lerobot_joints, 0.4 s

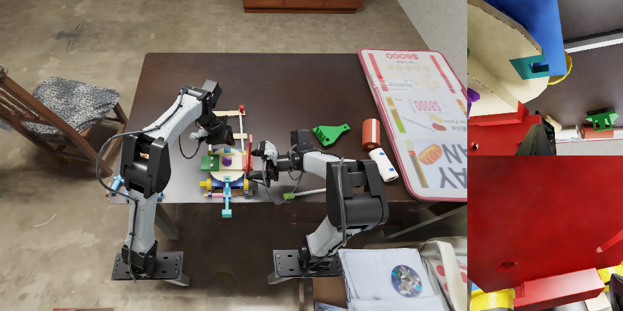R joints 3 97 45 -13 -63 -62, 306 -85 94, 15 90 -41, 99 -17 -1, 97. L joints -23 124 110 -68 33 -103, 376 -13 129, -11 -55 -83, 98 -22 1, 0. Camera -98 -2 843, 51 -2 -86, -2 -100 2
{"right_j1.pos": 3.2, "right_j2.pos": 96.8, "right_j3.pos": 45.0, "right_j4.pos": -13.1, "right_j5.pos": -62.7, "right_j6.pos": -61.6, "right_grip.pos": 99, "left_j1.pos": -23.4, "left_j2.pos": 124.2, "left_j3.pos": 110.1, "left_j4.pos": -68.1, "left_j5.pos": 33.1, "left_j6.pos": -102.7, "left_grip.pos": 0}

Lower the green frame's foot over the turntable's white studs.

{"right_j1.pos": 1.1, "right_j2.pos": 96.5, "right_j3.pos": 46.5, "right_j4.pos": -17.7, "right_j5.pos": -63.4, "right_j6.pos": -65.8, "right_grip.pos": 100, "left_j1.pos": -23.4, "left_j2.pos": 124.2, "left_j3.pos": 110.1, "left_j4.pos": -68.1, "left_j5.pos": 33.1, "left_j6.pos": -102.7, "left_grip.pos": 0}
